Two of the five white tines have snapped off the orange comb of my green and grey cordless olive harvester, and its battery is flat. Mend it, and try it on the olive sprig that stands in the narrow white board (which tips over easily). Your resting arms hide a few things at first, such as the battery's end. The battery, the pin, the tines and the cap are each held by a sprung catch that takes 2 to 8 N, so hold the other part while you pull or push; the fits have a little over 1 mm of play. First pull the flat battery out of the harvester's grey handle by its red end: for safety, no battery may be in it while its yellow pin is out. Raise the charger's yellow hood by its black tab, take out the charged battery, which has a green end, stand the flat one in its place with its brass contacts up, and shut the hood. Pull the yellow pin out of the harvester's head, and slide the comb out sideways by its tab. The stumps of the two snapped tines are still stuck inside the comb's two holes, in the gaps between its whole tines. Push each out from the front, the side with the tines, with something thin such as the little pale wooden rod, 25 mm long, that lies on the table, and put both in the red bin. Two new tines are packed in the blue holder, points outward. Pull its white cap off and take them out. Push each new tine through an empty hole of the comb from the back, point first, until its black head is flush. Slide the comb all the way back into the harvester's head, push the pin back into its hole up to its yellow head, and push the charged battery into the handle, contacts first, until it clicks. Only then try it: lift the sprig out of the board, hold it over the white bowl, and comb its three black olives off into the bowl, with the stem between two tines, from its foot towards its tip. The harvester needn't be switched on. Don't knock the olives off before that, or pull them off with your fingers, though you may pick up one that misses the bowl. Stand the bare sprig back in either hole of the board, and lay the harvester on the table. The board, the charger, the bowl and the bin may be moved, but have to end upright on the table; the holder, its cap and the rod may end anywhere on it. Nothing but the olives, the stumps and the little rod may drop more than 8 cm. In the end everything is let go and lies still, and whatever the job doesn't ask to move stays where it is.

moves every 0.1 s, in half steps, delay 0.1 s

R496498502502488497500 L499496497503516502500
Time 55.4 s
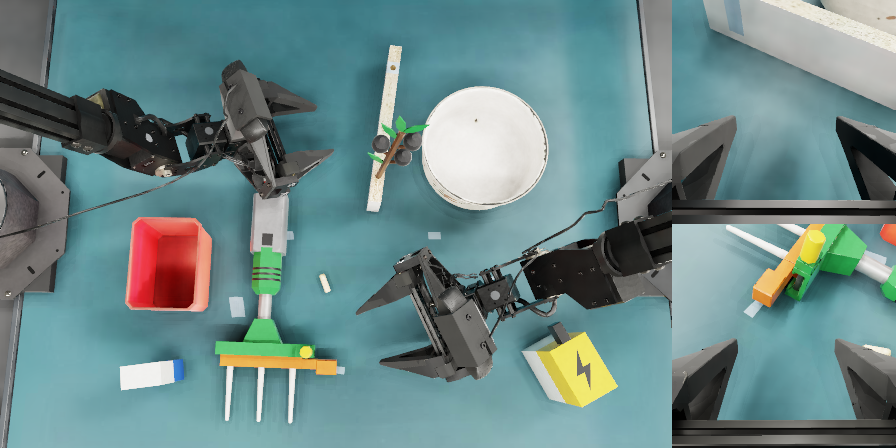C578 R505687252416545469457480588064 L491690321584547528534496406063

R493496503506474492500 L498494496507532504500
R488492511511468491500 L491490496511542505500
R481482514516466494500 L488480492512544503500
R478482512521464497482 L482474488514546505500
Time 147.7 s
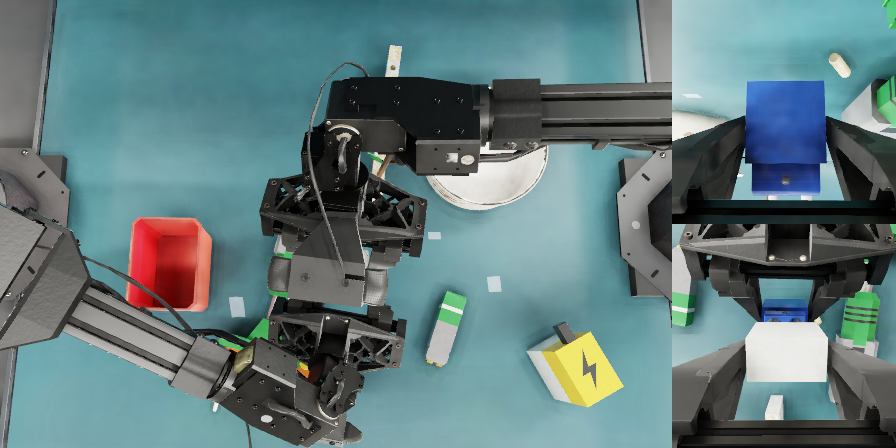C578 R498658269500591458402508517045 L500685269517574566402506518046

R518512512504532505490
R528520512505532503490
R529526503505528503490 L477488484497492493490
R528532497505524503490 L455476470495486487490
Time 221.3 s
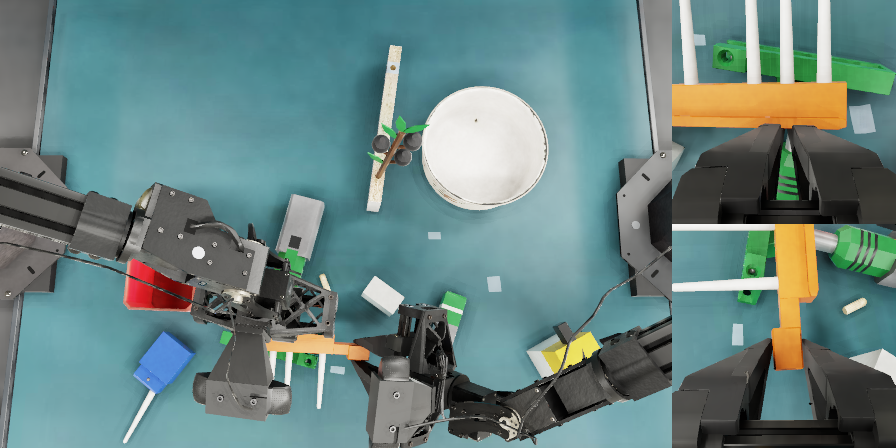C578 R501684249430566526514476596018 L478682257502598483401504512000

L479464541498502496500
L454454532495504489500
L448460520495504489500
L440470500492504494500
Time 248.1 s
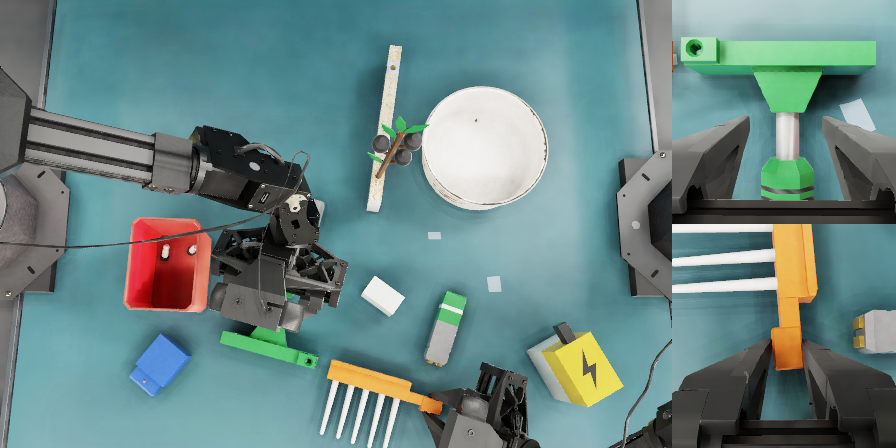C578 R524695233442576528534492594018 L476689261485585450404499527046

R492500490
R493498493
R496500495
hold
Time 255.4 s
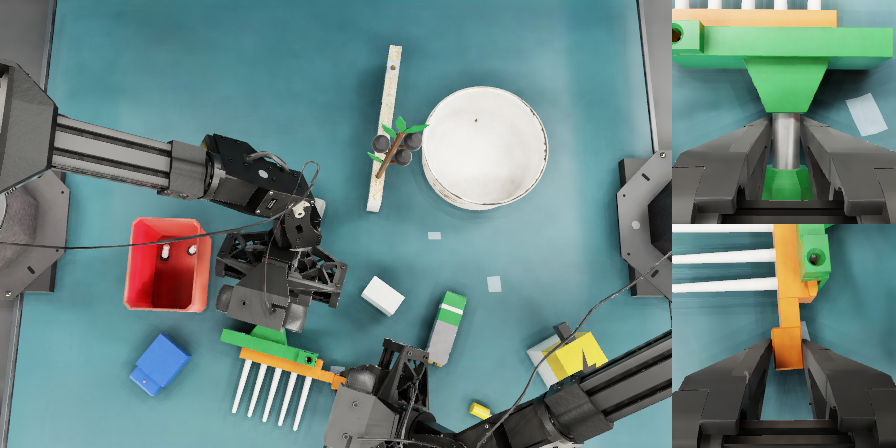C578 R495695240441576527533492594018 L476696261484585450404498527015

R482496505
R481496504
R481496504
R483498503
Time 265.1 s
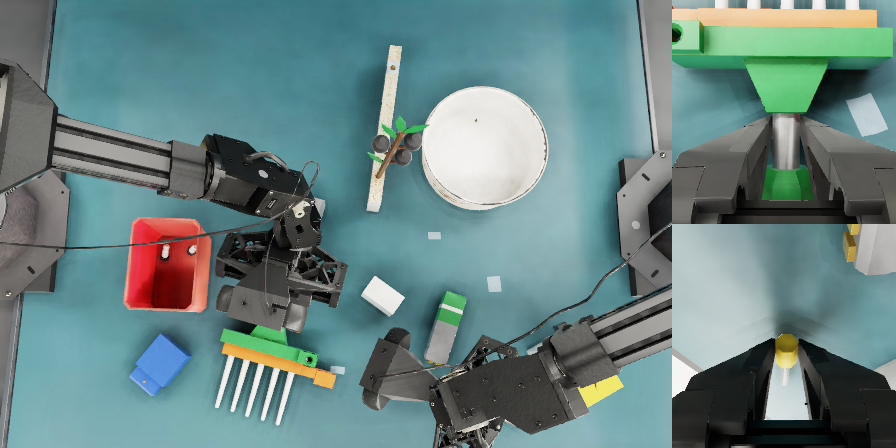C578 R543695232527596490543498590013 L476696261484585450404498527015

R464446500516500540490
R464452500520498542490
R455458506519500544490
R451460508519500544490
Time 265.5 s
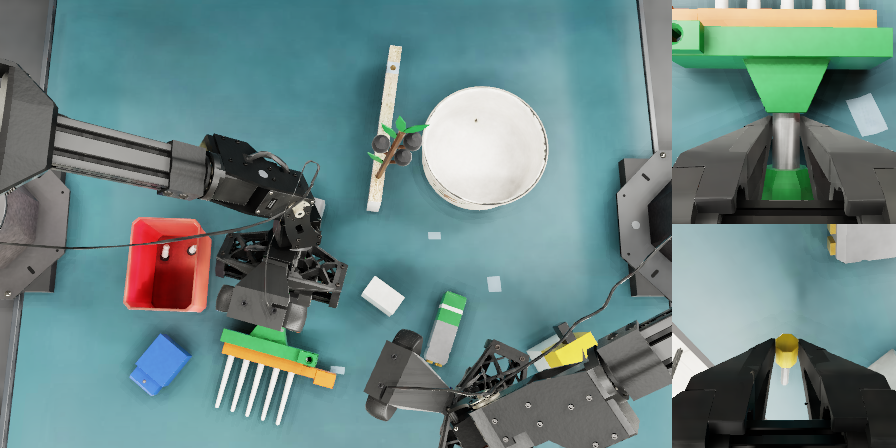C578 R536688233504600501545497589013 L476696261484585450404498527015

R440462510519500544490
R433464513519500544490
R426464513519498544490
R420462511517496546490
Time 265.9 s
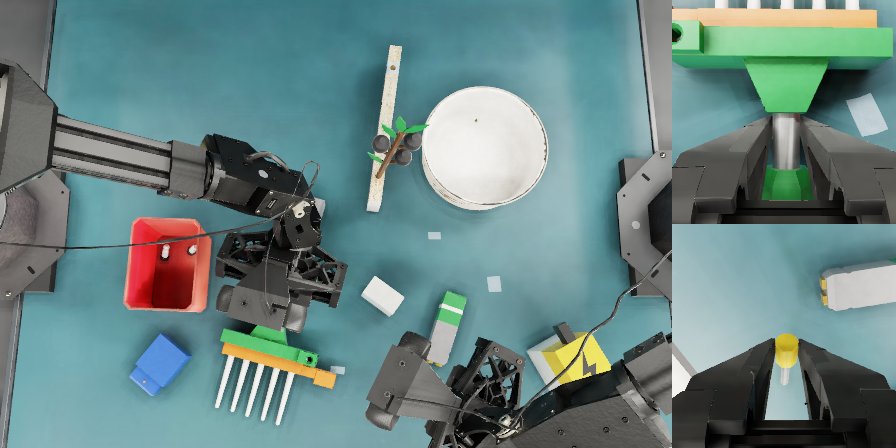C578 R526684237481597514547497588013 L476696261484585450404498527015

R416458511517496546490
R415458508520494545490
R417458509521494543490
R418458510521494543490
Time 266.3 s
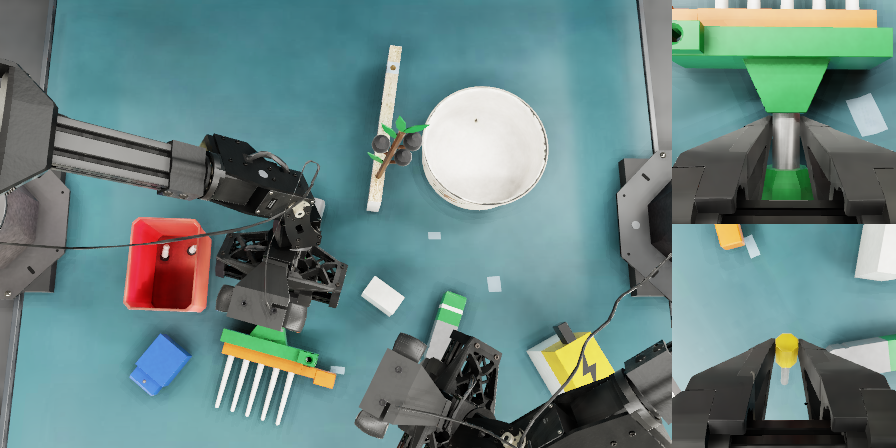C578 R513679241458587525548497588013 L476696261484585450404498527015

R420454508520496545490
R418452510520496545490
R420454508520496545490
R426458506518498541490
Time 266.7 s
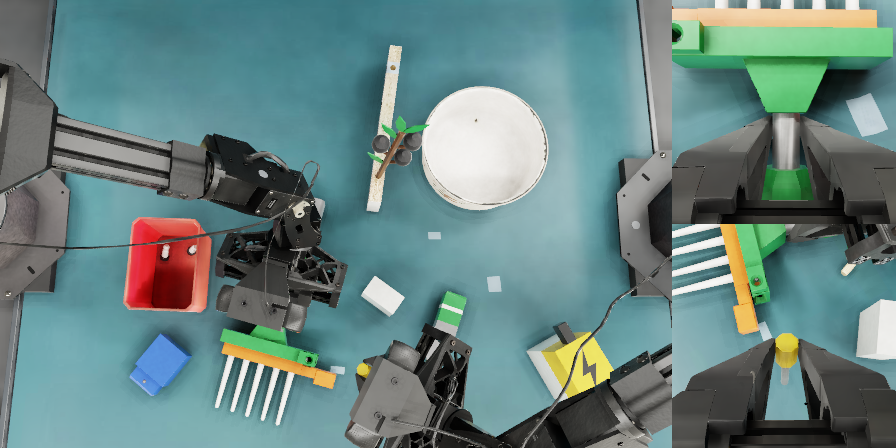C578 R498673245437568536548498588013 L476696261484585450404498527015

R444464501513498531490
R451470501513498531490
R456472501512498532490
R458474501513498531490
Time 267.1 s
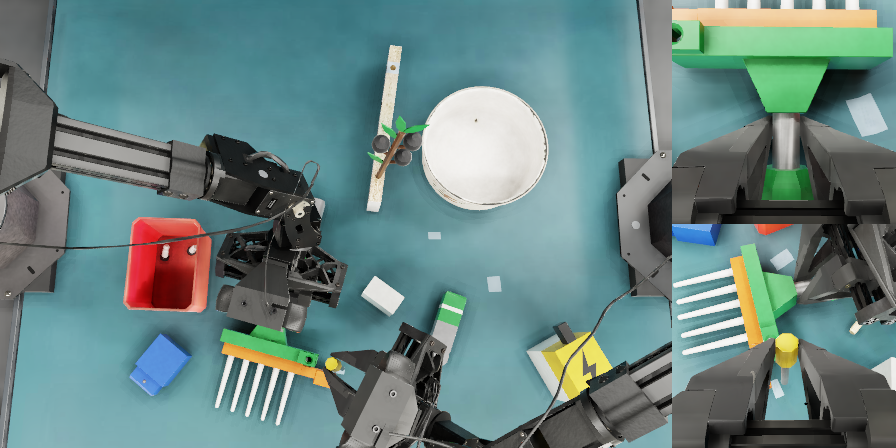C578 R492670247428556541549499587013 L476696261484585450404498527015

R464478500515496534490
R468480498517494536490
R479484495513492528490
R490494491509492516490
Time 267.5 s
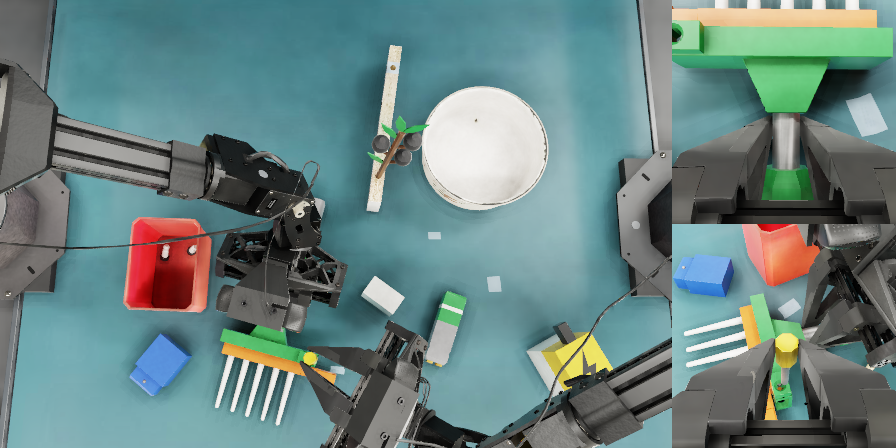C578 R486668248419539544548501588013 L476696261484585450404498527015

R497502491504496508490
R500506493
R500508493
R500502493
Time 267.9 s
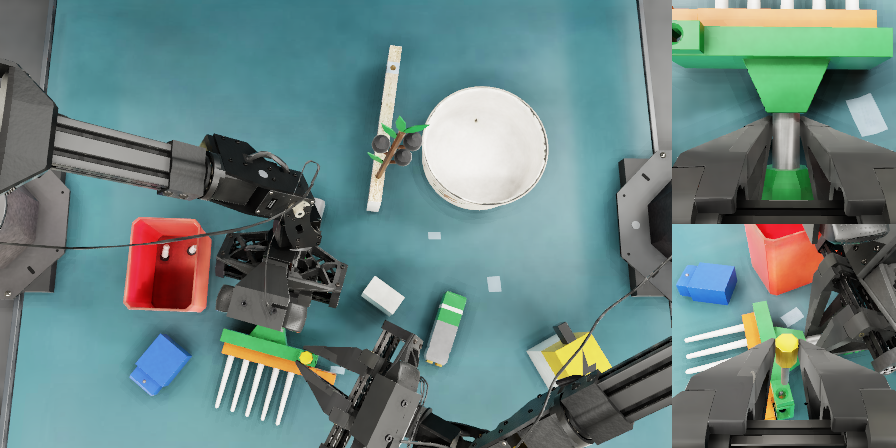C578 R486670248418537544547501588013 L476696261484585450404498527015

R500500493
R498492492
R500492493
R498492492
R498492492
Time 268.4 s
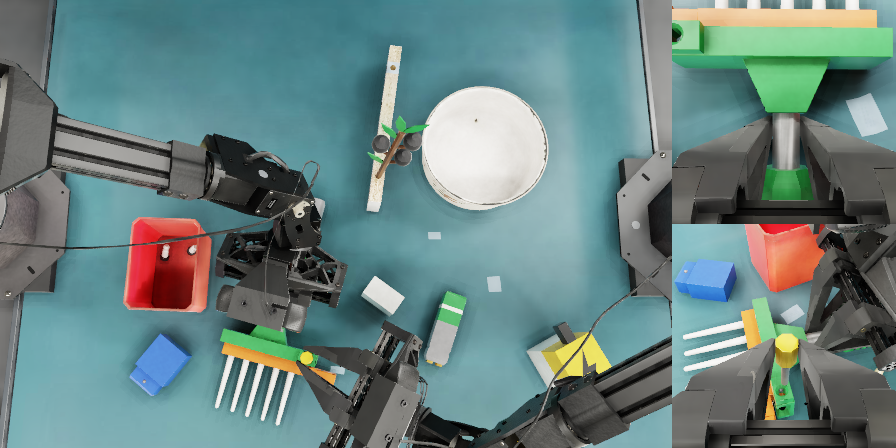C578 R486671248418536543547501588013 L476696261484585450404498527015

R500492493
R499494494
R499496497
hold
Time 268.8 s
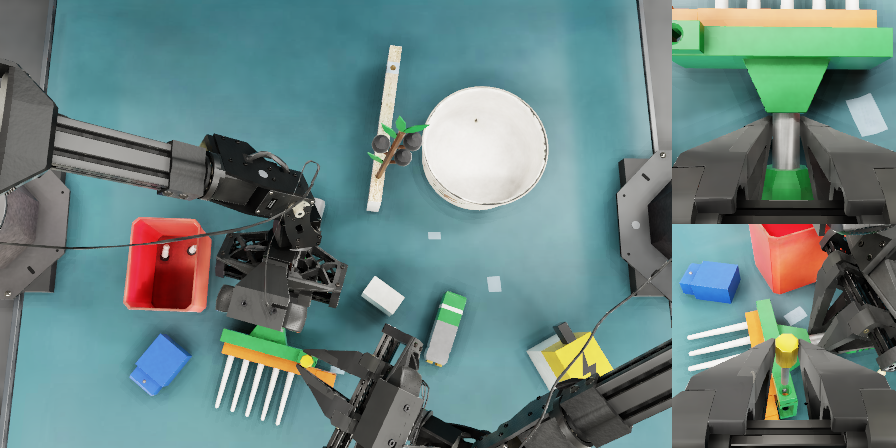C578 R486670247417535543546501589013 L476696261484585450404498527015

hold
R502502501
R501502503
R502506501
R503510502
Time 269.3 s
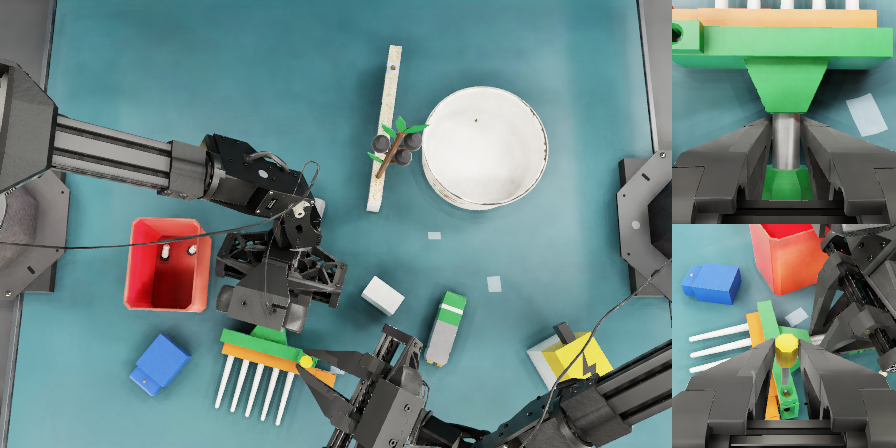C578 R486670247417535543546502589013 L476696261484585450404498527015

R503514502
R503516502
R503518502
R504522501
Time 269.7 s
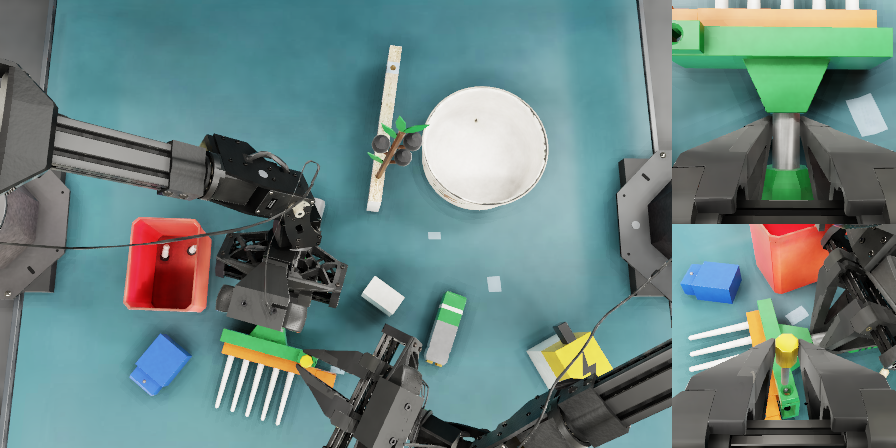C578 R486672247417535543546502589013 L476696261484585450404498527015

R503520499
R503522499
R503524499
R503518502
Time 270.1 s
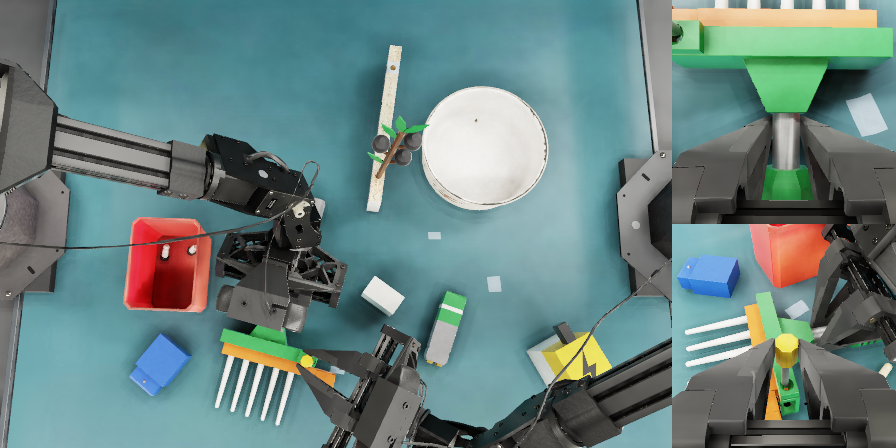C578 R486674247417535543547502589013 L476696261484585451404498527015

R503514502
R503514502
R503512502
R503514502
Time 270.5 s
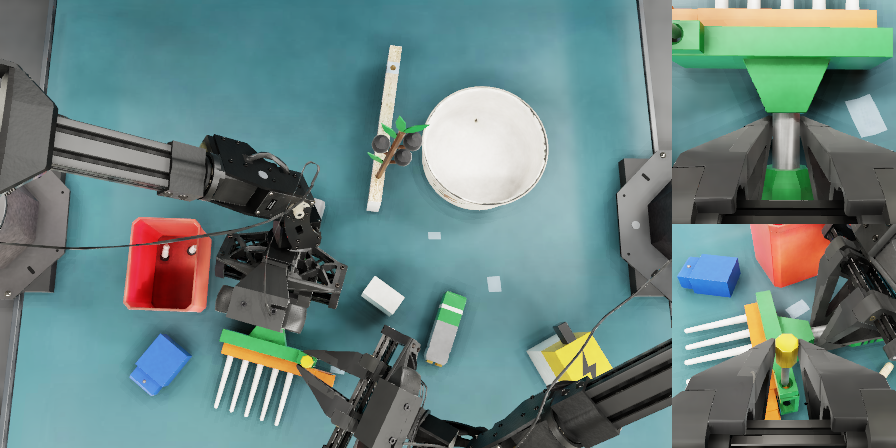C578 R486674247416534543546502589013 L476696261484585451404498528015

R503512502
R503512502
R502512504
hold
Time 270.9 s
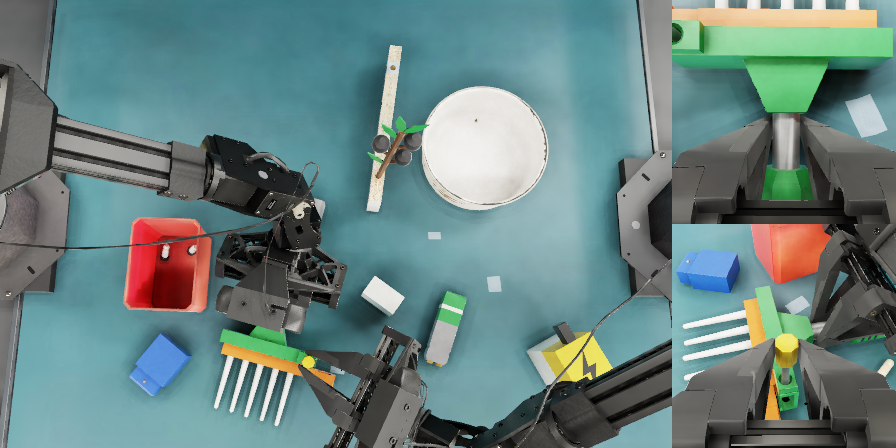C578 R486676247417535543546501589013 L476696261484585451404498528015

hold
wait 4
R499508502
R500518500499500497490
R500524500
